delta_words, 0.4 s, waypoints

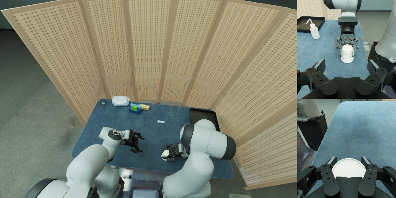R 165 1079 344, -86 50 6, 7 0 100, 51. L -7 926 359, 86 50 -5, -5 0 -100, 85. Camera 1148, 3 75 66, 100 -3 0

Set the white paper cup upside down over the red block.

R left 2 down 2 away 3 ccw 1 open 34 L down 1 near 2 tipaway 0 close 1
